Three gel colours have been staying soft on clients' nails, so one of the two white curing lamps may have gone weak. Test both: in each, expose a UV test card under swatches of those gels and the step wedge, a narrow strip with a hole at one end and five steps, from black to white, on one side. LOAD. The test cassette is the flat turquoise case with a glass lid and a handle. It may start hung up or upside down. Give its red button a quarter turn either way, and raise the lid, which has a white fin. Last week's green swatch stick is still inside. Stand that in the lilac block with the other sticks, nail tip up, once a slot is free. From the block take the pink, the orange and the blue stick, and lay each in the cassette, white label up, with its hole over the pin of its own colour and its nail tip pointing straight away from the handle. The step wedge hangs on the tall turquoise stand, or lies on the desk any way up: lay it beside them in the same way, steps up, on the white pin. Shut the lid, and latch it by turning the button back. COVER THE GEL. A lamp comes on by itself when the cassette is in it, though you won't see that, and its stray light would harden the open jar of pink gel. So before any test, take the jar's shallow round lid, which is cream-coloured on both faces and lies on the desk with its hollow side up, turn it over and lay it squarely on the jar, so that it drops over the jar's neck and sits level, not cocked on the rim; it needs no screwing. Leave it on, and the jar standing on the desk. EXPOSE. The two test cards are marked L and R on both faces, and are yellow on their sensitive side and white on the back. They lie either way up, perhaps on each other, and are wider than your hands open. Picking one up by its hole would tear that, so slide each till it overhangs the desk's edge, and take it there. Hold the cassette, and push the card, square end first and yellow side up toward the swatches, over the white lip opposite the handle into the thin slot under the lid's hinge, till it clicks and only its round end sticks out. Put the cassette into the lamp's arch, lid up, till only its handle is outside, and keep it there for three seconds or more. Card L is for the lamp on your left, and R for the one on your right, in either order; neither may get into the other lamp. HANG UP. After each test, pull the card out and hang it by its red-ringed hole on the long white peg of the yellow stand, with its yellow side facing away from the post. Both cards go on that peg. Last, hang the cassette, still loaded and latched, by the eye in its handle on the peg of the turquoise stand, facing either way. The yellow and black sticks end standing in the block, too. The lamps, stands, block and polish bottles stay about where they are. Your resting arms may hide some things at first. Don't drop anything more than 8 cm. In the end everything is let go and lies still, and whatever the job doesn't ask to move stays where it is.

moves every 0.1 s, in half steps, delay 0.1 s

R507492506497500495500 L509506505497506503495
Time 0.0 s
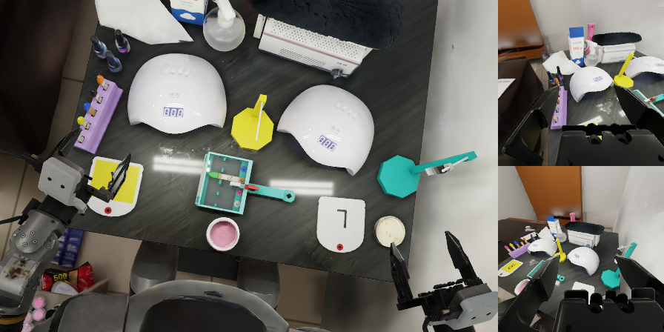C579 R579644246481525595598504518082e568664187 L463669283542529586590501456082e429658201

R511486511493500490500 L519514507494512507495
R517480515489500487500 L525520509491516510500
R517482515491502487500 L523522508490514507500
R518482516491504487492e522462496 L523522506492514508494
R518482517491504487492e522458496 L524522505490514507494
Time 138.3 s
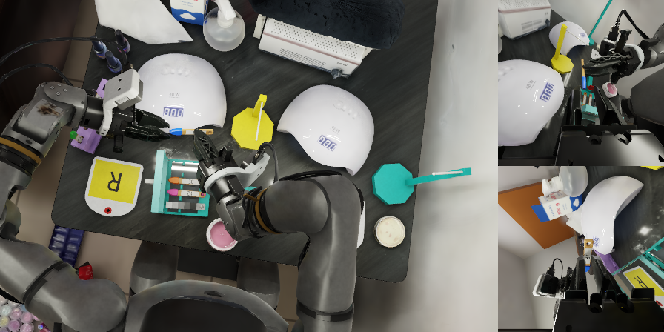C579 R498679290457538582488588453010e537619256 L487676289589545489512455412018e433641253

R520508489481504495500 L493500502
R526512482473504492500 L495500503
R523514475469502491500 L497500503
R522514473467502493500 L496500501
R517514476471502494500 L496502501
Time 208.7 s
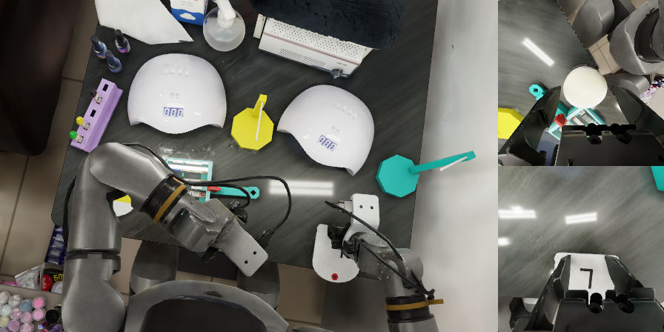C579 R573713248502597523599501489050e579652199 L513701244516597483430499428078e471646269

R500506492
R501506490
R500504492
R500504492
R500504492
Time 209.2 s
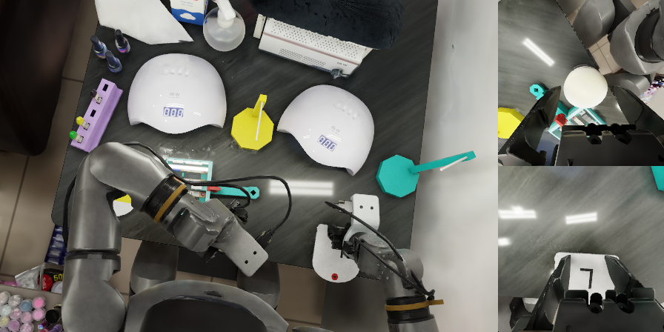C579 R573713248502597523599501489050e579652199 L513701244516597484430500428078e471646269

R500504494
R500504494
R499502496
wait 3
R499498502 L500490500
R501496504 L500480500
R501494504 L500476500
R501494511 L501476498
R501496517 L501478498
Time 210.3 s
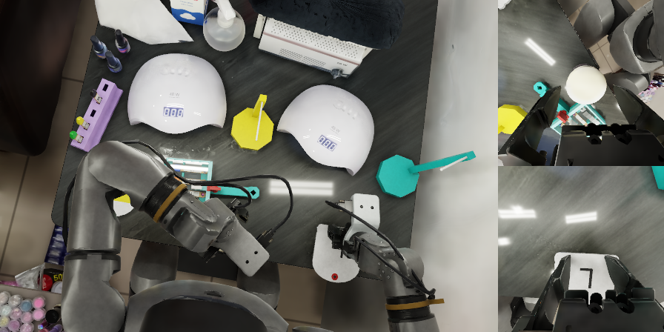C579 R573713247501598522599501489050e579652199 L513698245517597484431500428078e472644270

R500496523 L501478498e501470504
R500496521 L501482498e501470502
R499500518 L499492496
R499502518506504500500 L499500496
R497504520506502500500e493518504
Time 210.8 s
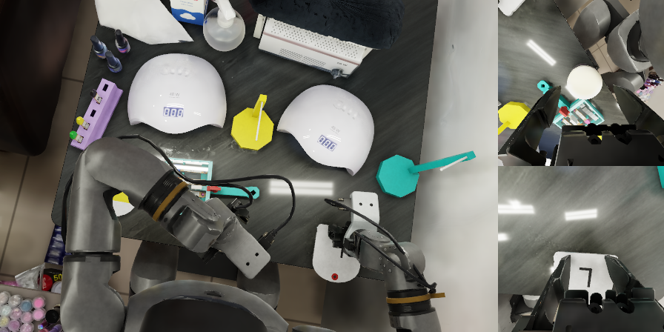C579 R573713247501598518600500491050e580653201 L513695244516597484430500429078e472640270

R497508520506502500500e493520504
R498506514508504500500 Le500484500
R497506512508506500500 Le500480500
R499506512508506500500
R497506510508504502500
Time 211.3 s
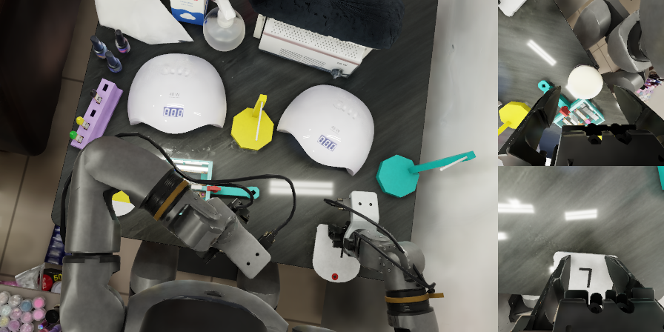C579 R573713247502598518600500492050e579654201 L513695244516597484430500429078e472638270

R496506505508504502500
R495506503506504500500
R496506501506504502500
R495506496
R494506492
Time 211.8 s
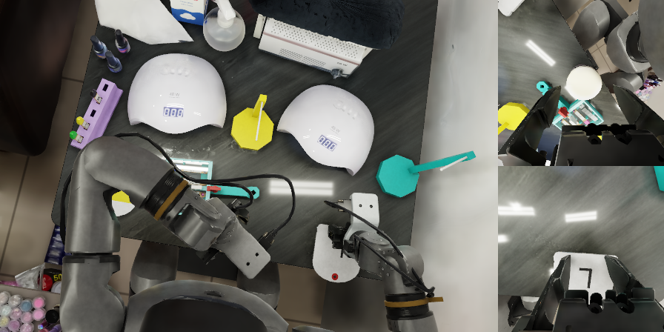C579 R573713247502598521600500491050e579654200 L513695244516597483430499428078e472638270

R494506492 Le500486500
R494506490 Le500486500
R493506488
R494506484
R494506484
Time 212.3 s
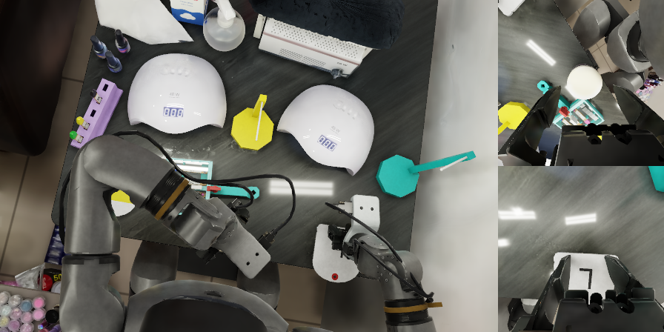C579 R573713247502597524599500489050e579653198 L513695244516597484430500429078e472636270

R494506484
R496508484494500500500
R496508484494500500500
R494508484493500502500
R496506484494498500500
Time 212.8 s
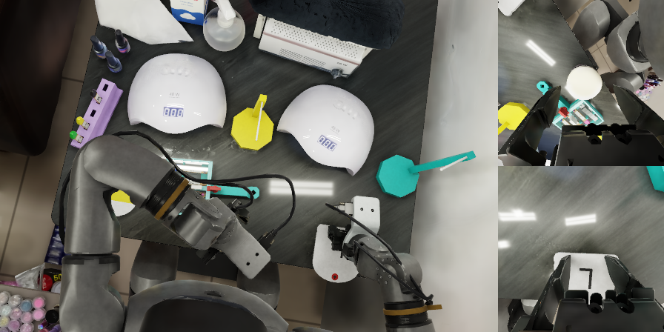C579 R573713247502597525599500488050e579653197 L513695244516597484430500428078e472636270

R496506486494498500500
R496508484494500500500
R496508484493500502500
R496506486493500502500
R496506486493498502500
R494506486493498502500
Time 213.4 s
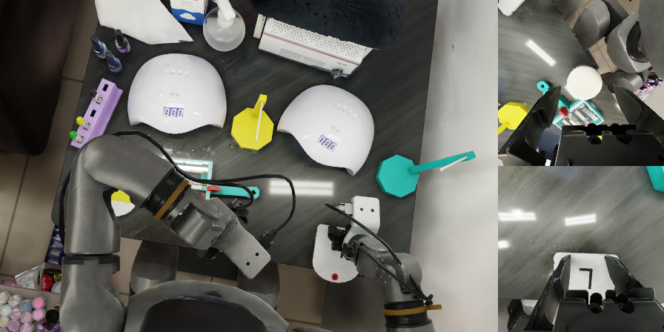C579 R573713247503597525599500488050e578653197 L513695244516597484430500428078e472636270

R494506486493498502500
R496506486494498500500
R496502486494498500500
R496500486
R495500482493498502500
R495502480
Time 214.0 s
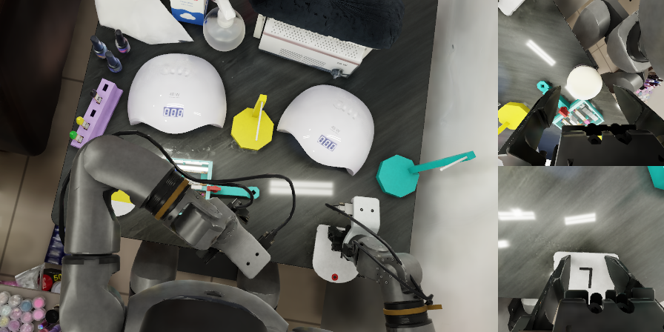C579 R573713247503597524599500488050e579653197 L513695244516597484430500428078e472636270

R494502484
R496502484
R496502484
R496502484
R497502489
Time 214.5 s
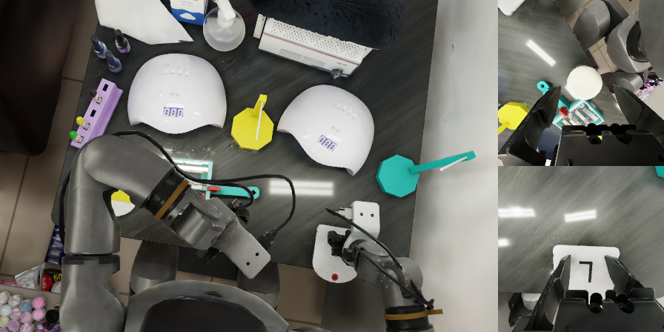C579 R573713244502597523599500488050e578652195 L513695244516597484430500428078e472636270

R496502491
R496502493
R496502493
R496502493
R497502495
R497502495
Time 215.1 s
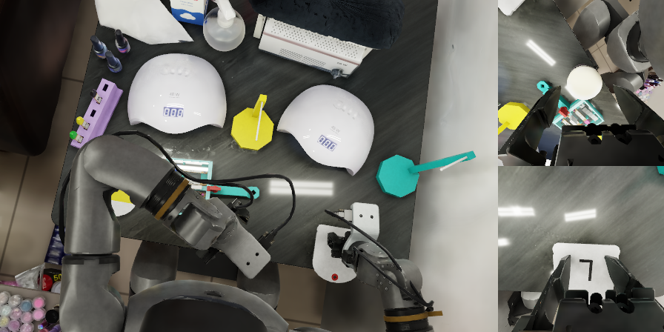C579 R573713244502597523599500488050e578652195 L513695244516597484430500428078e472636270

R499502496
R499500498
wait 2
R501494504500502500500
R501486513500506500500
R501486525
R505488541504504501500
R506490539506502500500
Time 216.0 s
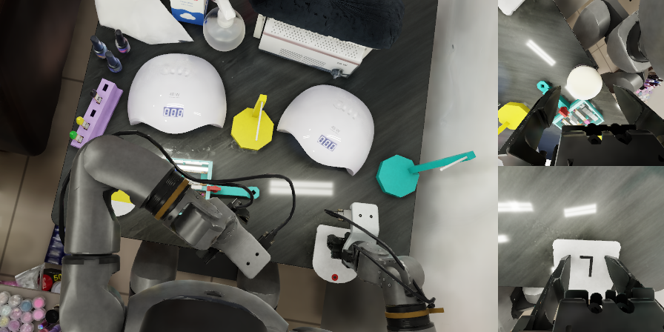C579 R572712243502598518599500488050e579653196 L513695244516597484430500428078e472636270

R505492535506502500500
R503492540508502500500
R503492542508504500500e497516524
R502496532506504500500
R503500526506502500500
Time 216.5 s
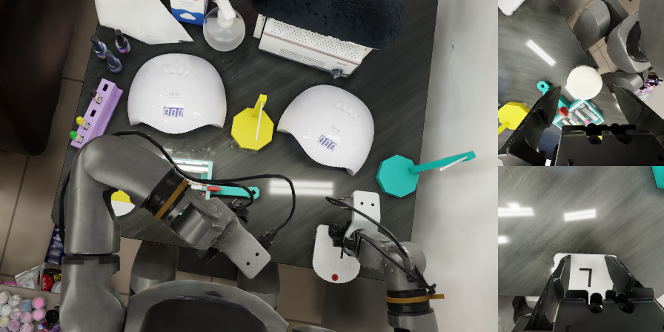C579 R573712247502598518599500488050e579654201 L513695244516597484430500428078e472636270

R505500526508502500500
R504502524509502498500
R502504523511504499500
R502506523511506499500
R502506521511506499500
